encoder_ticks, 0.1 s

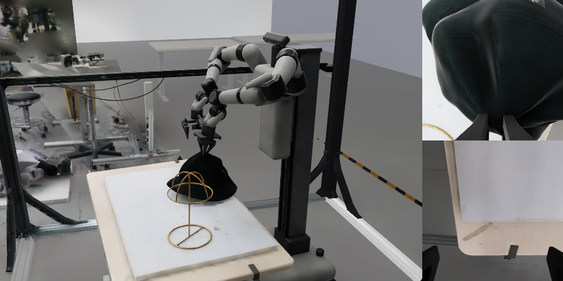R joints -54 74 -75 -142 -7 58 -57, 306 -180 193, 2 0 -100, 100 0 2, 89. L joints -70 45 -81 -123 41 67 -15, 356 78 203, 16 -6 -98, -97 -17 -15, 9. Camera 906 1706 891, -32 -88 -34, -94 34 0
1433,2888,1200,431,1971,2708,1402,89,1256,2557,1131,652,2513,2815,1876,9

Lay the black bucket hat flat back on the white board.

1433,2888,1200,431,1971,2708,1402,89,1268,2554,1125,656,2505,2807,1887,0
